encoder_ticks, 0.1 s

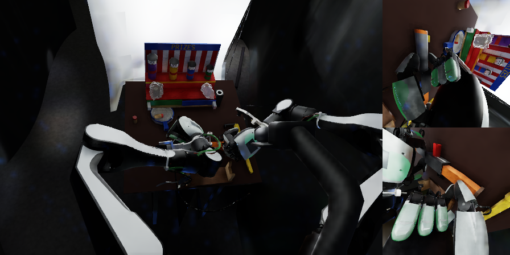R joints -40 -64 84 -96 84 -68, 366 -133 34, 5 10 -99, 67 -74 -4, 0, tips 46 84 64, 46 60 67, 21 76 6, 35 73 -11, 48 72 -25. L joints 31 -98 55 89 87 -13, 380 42 14, 2 8 -100, 100 -7 2, 20, tips 31 -93 72, 31 -46 74, 20 -73 13, 36 -71 1, 49 -73 -16. Camera -34 159 800, 52 -20 -83, -16 -98 13
1593,1315,3008,953,3007,1271,0,46,84,64,46,60,67,21,76,6,35,73,-11,48,72,-25,2396,933,2671,3058,3032,1899,20,31,-93,72,31,-46,74,20,-73,13,36,-71,1,49,-73,-16

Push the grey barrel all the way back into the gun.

1587,1305,3009,940,2981,1280,0,46,84,64,46,60,67,21,76,6,35,73,-11,48,72,-25,2389,906,2689,3051,3053,1926,0,32,-94,72,31,-46,74,20,-73,13,36,-71,1,49,-73,-16
